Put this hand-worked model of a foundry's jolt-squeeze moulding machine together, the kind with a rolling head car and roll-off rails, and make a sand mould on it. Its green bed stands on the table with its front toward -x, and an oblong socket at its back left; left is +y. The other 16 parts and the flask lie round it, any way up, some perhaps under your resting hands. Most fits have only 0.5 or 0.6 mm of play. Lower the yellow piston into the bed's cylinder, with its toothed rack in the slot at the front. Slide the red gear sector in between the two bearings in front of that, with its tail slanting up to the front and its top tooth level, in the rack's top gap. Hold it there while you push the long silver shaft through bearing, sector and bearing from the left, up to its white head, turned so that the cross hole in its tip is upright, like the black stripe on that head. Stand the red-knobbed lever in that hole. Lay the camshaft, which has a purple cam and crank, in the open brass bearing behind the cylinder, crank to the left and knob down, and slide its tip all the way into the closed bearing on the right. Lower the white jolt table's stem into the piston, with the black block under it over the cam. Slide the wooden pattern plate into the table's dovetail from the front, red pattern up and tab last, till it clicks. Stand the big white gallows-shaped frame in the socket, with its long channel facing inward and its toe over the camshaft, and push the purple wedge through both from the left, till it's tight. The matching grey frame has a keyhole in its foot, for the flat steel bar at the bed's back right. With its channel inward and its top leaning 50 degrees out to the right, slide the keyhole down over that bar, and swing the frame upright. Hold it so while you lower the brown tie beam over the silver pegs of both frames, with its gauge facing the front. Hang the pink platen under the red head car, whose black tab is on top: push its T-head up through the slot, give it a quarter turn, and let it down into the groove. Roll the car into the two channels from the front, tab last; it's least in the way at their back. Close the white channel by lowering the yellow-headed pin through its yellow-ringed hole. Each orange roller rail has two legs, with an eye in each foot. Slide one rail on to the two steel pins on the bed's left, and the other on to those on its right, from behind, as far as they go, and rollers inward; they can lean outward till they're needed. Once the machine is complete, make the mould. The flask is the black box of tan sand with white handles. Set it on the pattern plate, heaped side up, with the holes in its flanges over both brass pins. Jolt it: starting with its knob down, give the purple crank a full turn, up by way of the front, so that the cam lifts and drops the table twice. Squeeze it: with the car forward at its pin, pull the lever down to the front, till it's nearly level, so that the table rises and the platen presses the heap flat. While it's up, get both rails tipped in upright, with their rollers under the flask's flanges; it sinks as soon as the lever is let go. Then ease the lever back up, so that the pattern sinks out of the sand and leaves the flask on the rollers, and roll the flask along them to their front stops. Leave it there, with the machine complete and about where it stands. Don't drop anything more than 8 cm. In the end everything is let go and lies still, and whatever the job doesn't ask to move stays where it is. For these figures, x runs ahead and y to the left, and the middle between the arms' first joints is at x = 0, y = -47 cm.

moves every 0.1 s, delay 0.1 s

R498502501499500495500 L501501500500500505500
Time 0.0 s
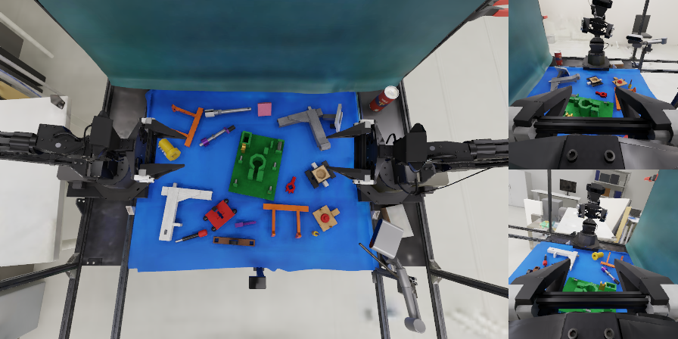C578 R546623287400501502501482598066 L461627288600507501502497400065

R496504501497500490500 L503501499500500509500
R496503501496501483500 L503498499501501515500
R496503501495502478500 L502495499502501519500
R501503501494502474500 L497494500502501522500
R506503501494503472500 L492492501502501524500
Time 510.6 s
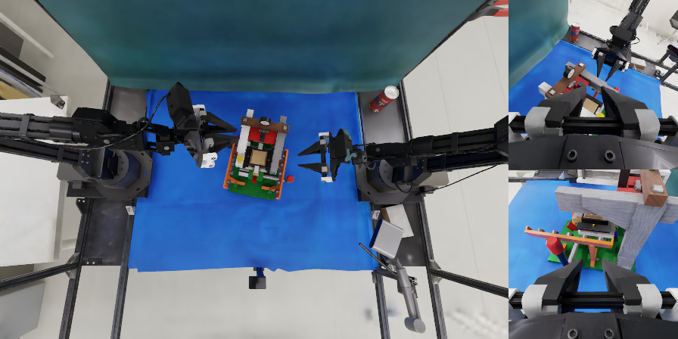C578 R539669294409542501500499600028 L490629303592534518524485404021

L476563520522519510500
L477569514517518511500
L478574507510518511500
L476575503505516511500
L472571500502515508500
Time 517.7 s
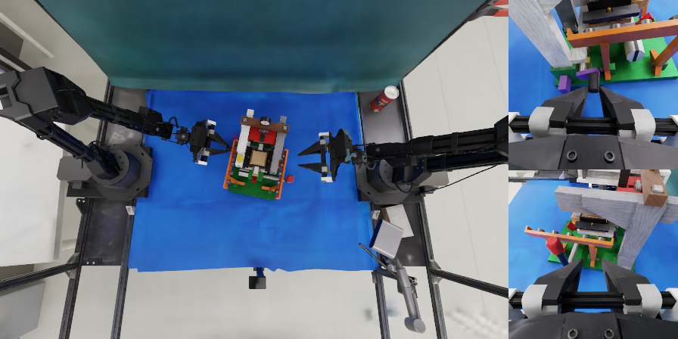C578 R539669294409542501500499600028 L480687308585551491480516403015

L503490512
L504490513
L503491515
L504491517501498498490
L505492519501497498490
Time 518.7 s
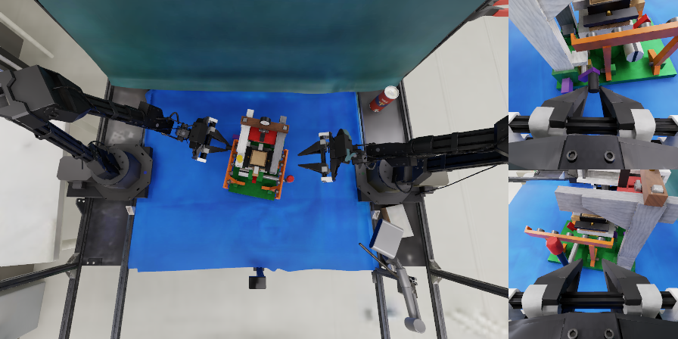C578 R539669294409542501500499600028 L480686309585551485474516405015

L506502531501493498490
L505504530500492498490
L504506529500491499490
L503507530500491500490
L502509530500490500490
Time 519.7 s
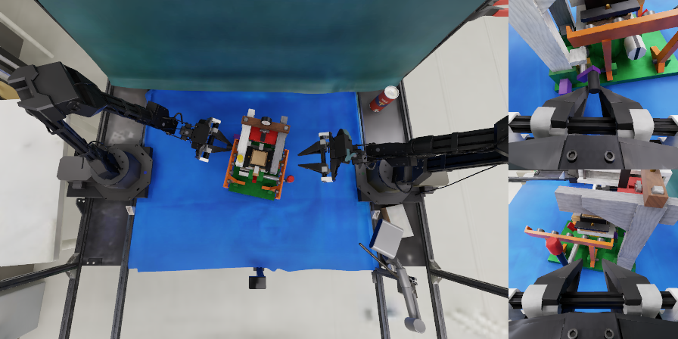C578 R539669294409542501500499600028 L483690310586548484472518406013

L496512522499490502490
L495512520499490502490
L495511517499490502490
L494511515498490503490
L493510511498491503490
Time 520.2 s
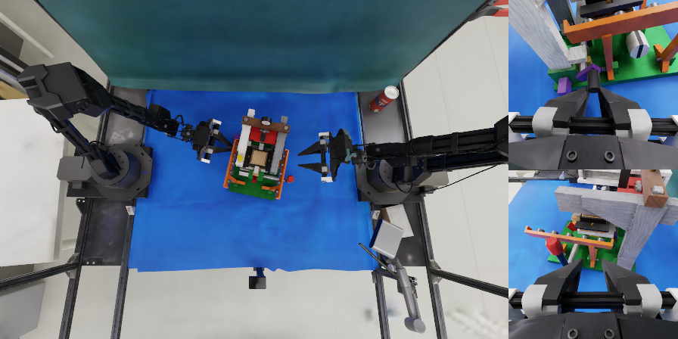C578 R539669294409542501500499600028 L483691310587547486474519405010

L493510508498492503491
L493509509498493503491
L493509510498494503491
L493508510498494503491
L493508510498494503491
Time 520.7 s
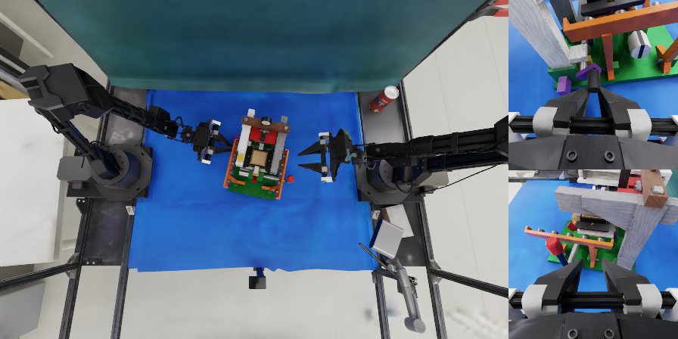C578 R539669294409542501500499600028 L483692310588547488477519405010

L493509510498494504491
L493508510498495503491
L493509510498495503491
L493509510498495503491
L493508510498495503491
L493508510498495503491
L493509510498495504491
L493508510498495503491
L493508510498495503491
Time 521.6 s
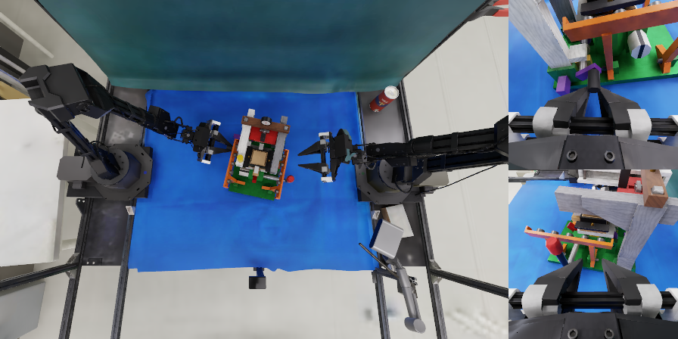C578 R539669294409542501500499600028 L483692309587547488477519405010

L494507511498494503491
L494506510499495503491
L494506510499495502491
L494505511499495502491
L495504511499495502491
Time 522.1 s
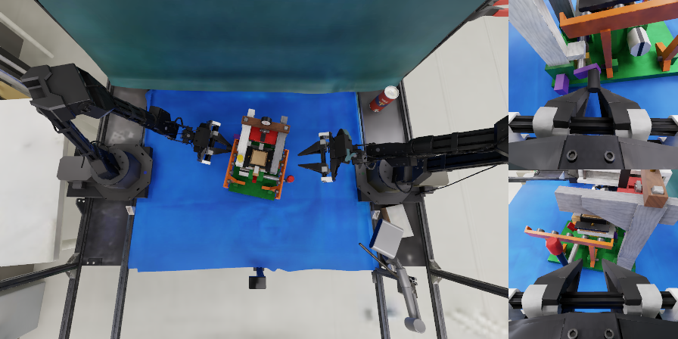C578 R539669294409542501500499600028 L483693309587548488477518405010

L494504510499495502491
L495503511499495502491
L495503511499495501491
L495503511499495501491
L495503511499495501491
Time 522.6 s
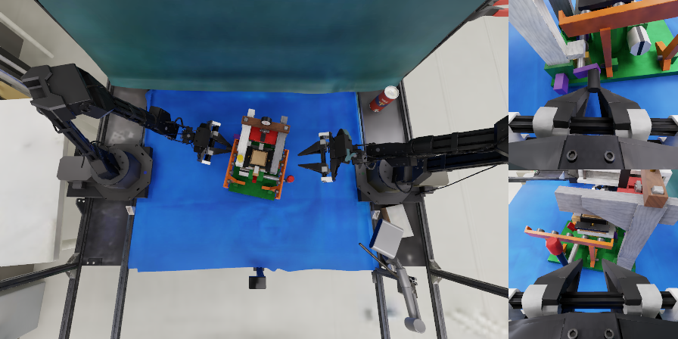C578 R539669294409542501500499600028 L483693309587549488477518405010

L495504511499495502491
L496503508499496501524
L498501506500498500524
L499499502500500500517
L502498493500503499500
L503498492500503499500
L502498493
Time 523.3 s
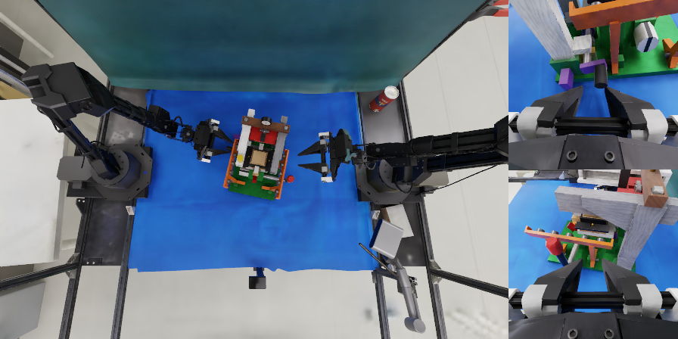C578 R539669294409542501500499600028 L482694312586549490479518404032

L503497494
L503498494
L503498494
L502498494
L503498495
L501499498
hold
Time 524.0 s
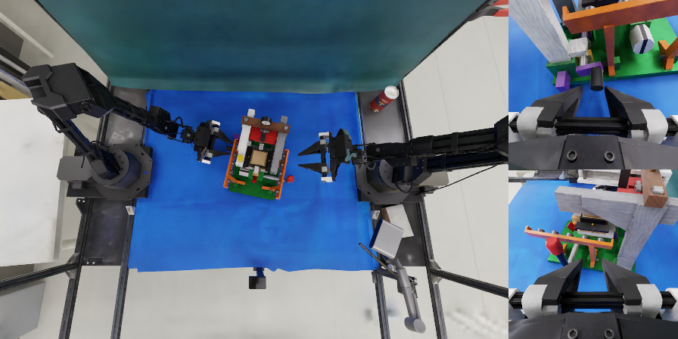C578 R539669294409542501500499600028 L483693310587549489477518404032

hold
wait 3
L498494498500499501500
L496488497500498501500
L495486496
L493489495500498501500
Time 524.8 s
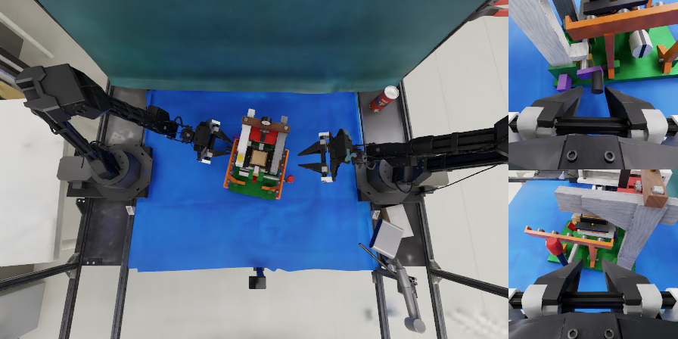C578 R539669294409542501500499600028 L483691310587549489478518404032

L494493497
L495495497
L496497498
L496498498
L497499498
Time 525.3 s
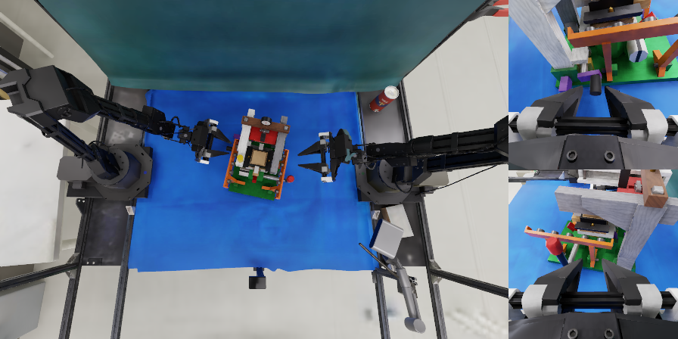C578 R539669294409542501500499600028 L482688309587549491480517404032

L497500498
L497499498
L496500498
L498499499
hold
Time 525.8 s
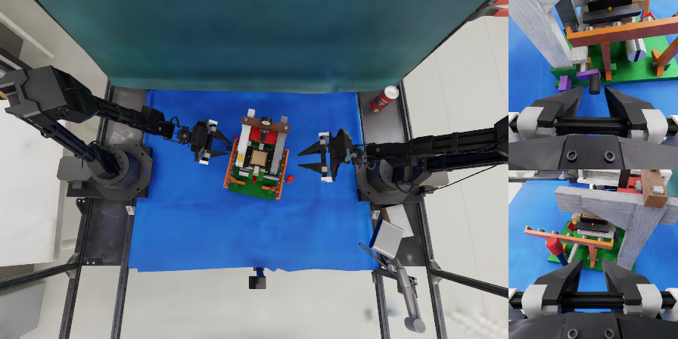C578 R539669294409542501500499600028 L481688309586549491480517404032

hold
hold
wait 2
L500500500500500500468
L500500501500500500468
L500500500500500500482
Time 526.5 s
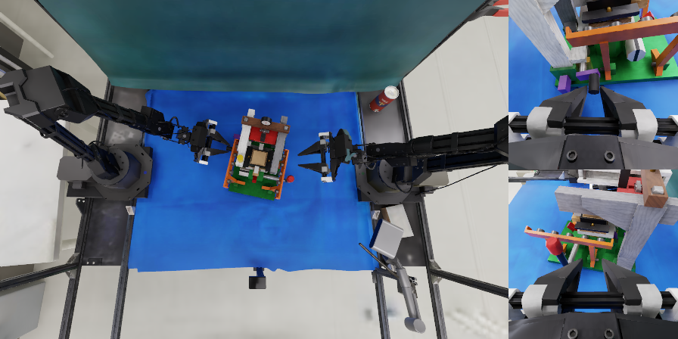C578 R539669294409542501500499600028 L481688309586550491480517404016

L500500501500500500485
L500500500500500500485
L500500500500500500485
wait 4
L500497501
L500496502
L501493503
L501493505
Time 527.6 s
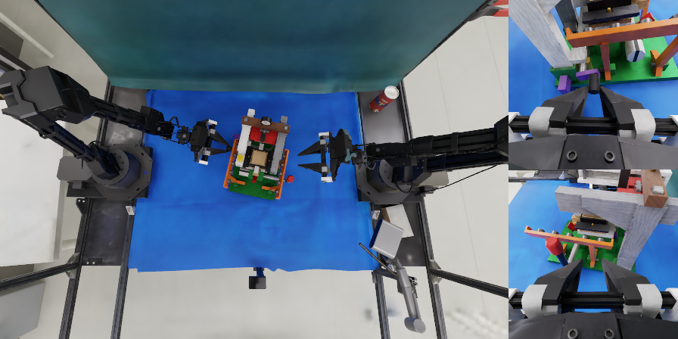C578 R539669294409542501500499600028 L481688308586550491480516403016

L502492506
L502491507
L502490509
L503488511501499497490
L503488511501499497490
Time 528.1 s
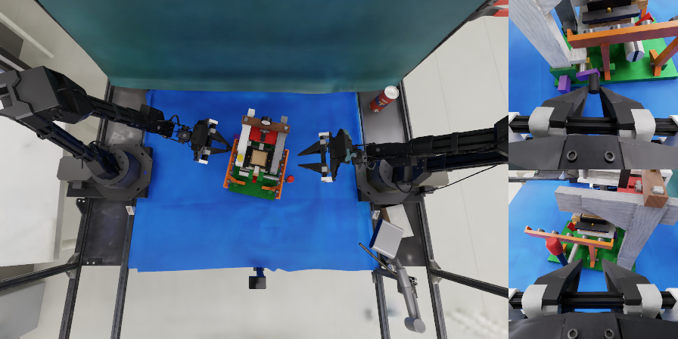C578 R539669294409542501500499600028 L481687309585552489478515404015

L503490510502499497490
L502491510502498497490
L502492510501498497490
L502492509501498497490
L503492509501498497490
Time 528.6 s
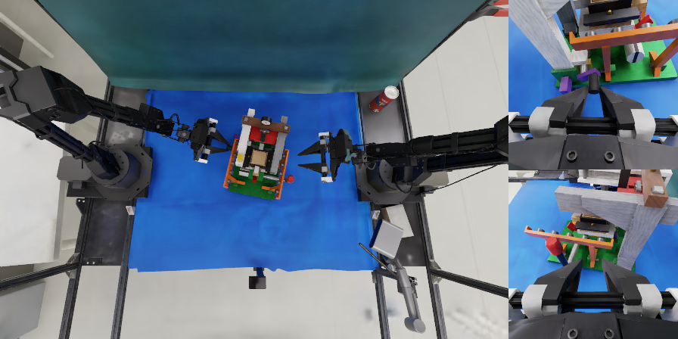C578 R539669294409542501500499600028 L481687309585552488478515404015

L503492509501498497490
L502493509501498497490
L502493509501498498490
L502495507
L502496507
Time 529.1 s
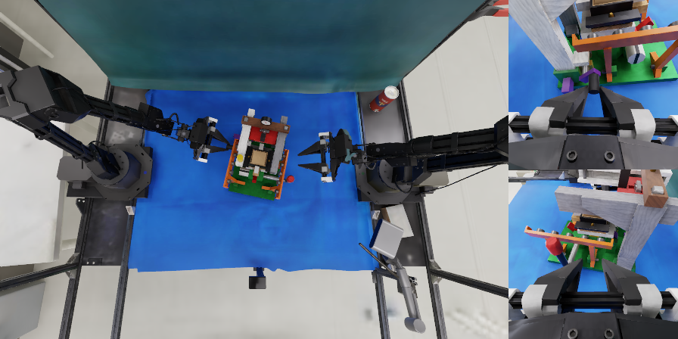C578 R539669294409542501500499600028 L481686309585551489478516404015

L502496506
L502496507
L502497507
L501496506
L501497506
L502497506
L501498506
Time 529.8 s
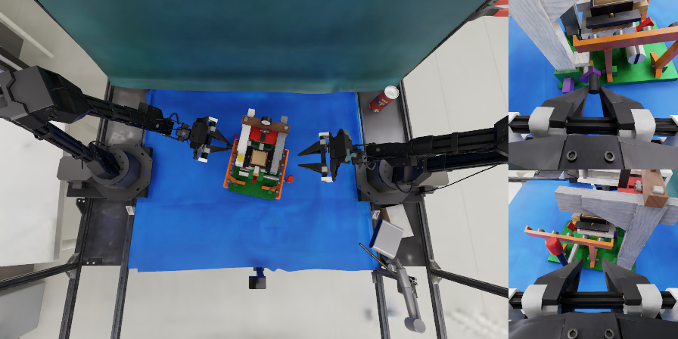C578 R539669294409542501500499600028 L481686310585551489478516404015

L502497506
L501498504
hold
hold
hold
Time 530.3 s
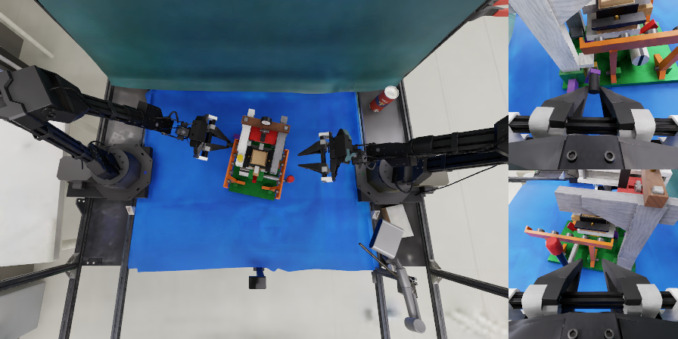C578 R539669294409542501500499600028 L481684311586550490479517404015

hold
hold
L500502499
L500502499
hold
hold
L500502499
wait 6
L500500501
L500499503
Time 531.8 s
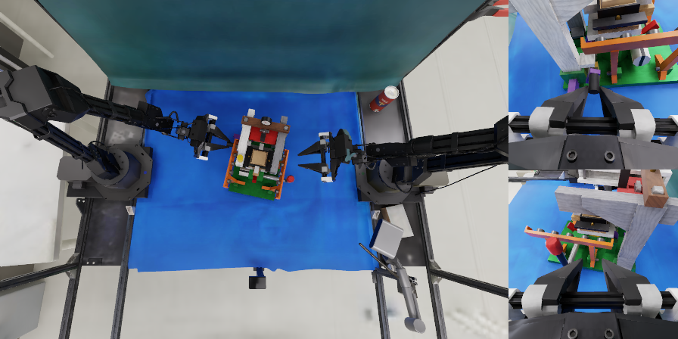C578 R539669294409542501500499600028 L482684311586550491480517403015

L501498505
L501498507
L500499505
L499500503
L500500503
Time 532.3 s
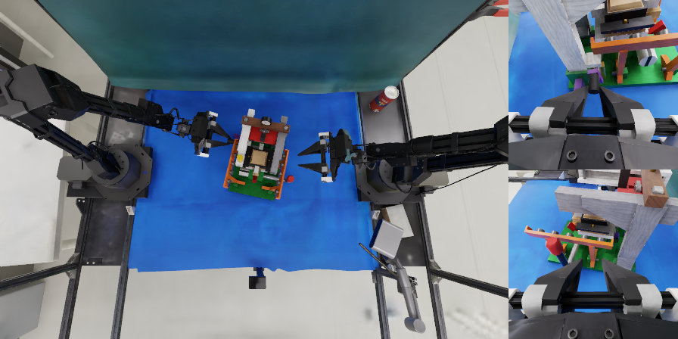C578 R539669294409542501500499600028 L482684314586550491481517403015

L501500503
L500501504
L500502503
L501502503
L500502502
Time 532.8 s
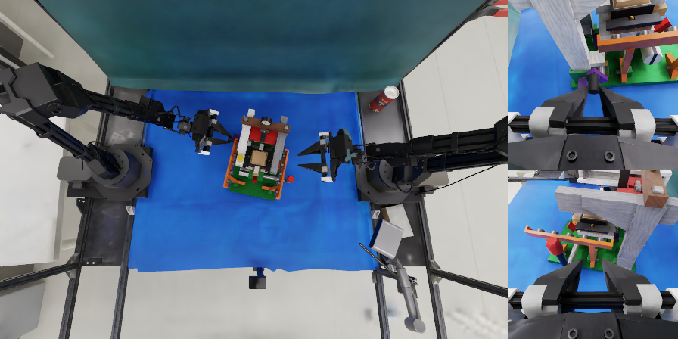C578 R539669294409542501500499600028 L483685316586550491480517403015

L500503502
L500503502
L500502502
hold
hold
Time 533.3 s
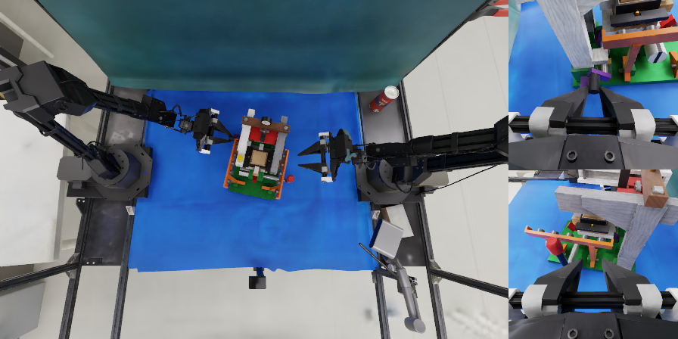C578 R539669294409542501500499600028 L483686317586550491480516403015

hold
hold
L499501500
L499503501
L499504502
L499506501
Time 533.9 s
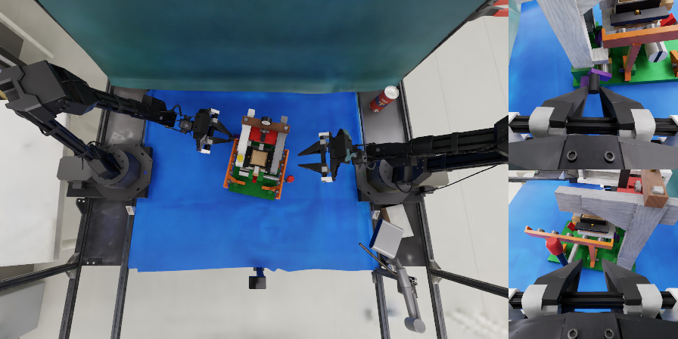C578 R539669294409542501500499600028 L483686318586549490480517404015

L499506501
L499506501
L499507499
L499507498
L499507498
